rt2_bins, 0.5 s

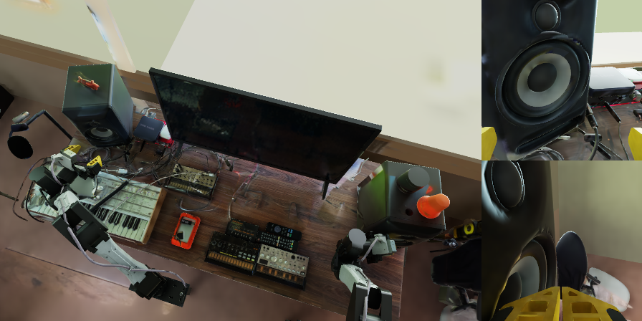R 356 -447 150, 32 -94 -7, -95 -33 0, 0. L 374 731 141, 98 -20 -8, -20 -98 3, 93. Camera 45 42 1258, 39 9 -92, 28 -96 2

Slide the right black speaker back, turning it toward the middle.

0 142 137 137 131 121 178 255 128 128 128 128 128 128 0
